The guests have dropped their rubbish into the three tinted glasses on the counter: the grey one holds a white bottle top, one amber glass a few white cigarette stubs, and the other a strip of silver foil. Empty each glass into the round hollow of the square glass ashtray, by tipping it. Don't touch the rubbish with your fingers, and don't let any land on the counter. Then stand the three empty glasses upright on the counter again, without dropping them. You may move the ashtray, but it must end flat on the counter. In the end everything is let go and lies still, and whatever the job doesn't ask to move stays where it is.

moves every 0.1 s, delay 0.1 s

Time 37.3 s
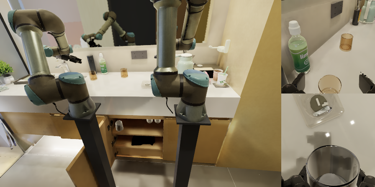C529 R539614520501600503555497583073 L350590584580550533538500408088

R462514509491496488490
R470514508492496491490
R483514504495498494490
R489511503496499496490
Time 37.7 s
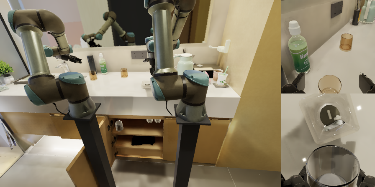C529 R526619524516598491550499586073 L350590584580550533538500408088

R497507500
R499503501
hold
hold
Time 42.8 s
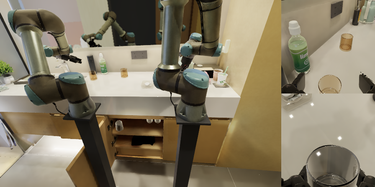C529 R575611512480593532571491570073 L350590584580550533538500408088

R542509490519504521490
R543513489519504521490
R543516489518504521490
R539521490516503519490
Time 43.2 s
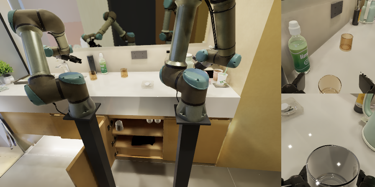C529 R590614508460574553576495565073 L350590584580550533538500408088

R536523492515503517490
R524525495512503513490
R516525497510503511490
R506522499505501506490
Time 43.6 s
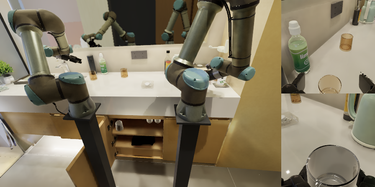C529 R601623505449555566579499562073 L350590584580550533538500408088

R504519500503500503490
R501512500
R501508500
R502503500
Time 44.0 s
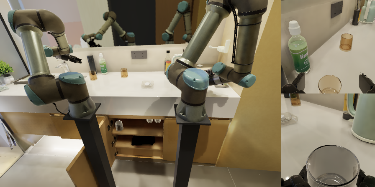C529 R602629505447550568579500562073 L350590584580550533538500408088

R502502501
R501501500500501500515
R501501500499501500515
R500501499499500500515
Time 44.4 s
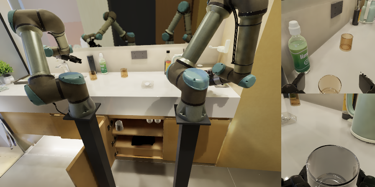C529 R602629505447550569579500561074 L350590584580550533538500408088

R501501500500500500512
hold
hold
hold
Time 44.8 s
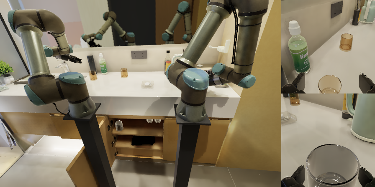C529 R602630505447550569579500561087 L350590584580550533538500408088

hold
R501494498
R502488497
R505475494
R507468492
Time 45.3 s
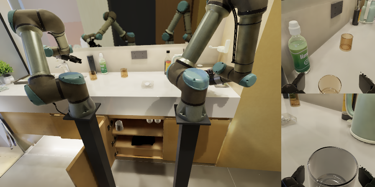C529 R603627505447550569579500561087 L350590584580550533538500408088

R510459488
R512456486
R514453483
R516454482
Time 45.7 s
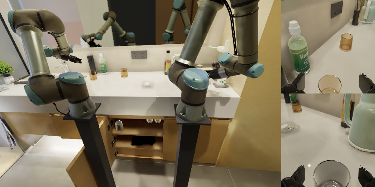C529 R606613500447550569579501561087 L350590584580550533538500408088

R515459482
R514464484
R511471487
R510476489
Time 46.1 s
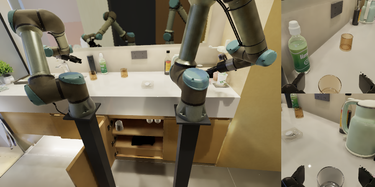C529 R611598494447550569579500561087 L350590584580550533538500408088

R506484493
R504489495
R502494498
R502497499
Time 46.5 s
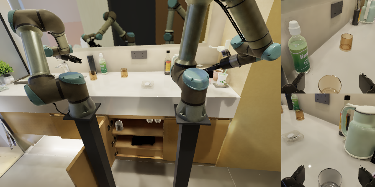C529 R613593491447550569579500561087 L350590584580550533538500408088

hold
hold
hold
hold
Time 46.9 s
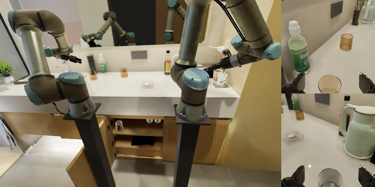C529 R613592491447550569579500561087 L350590584580550533538500408088

hold
hold
hold
hold
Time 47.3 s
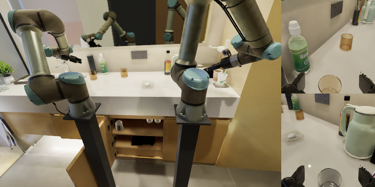C529 R613592491447550569579500561087 L350590584580550533538500408088

hold
hold
hold
hold
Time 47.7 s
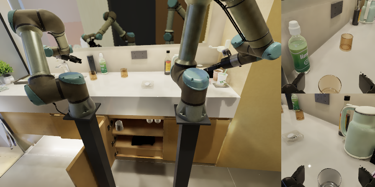C529 R613592491447550569579500561087 L350590584580550533538500408088

done
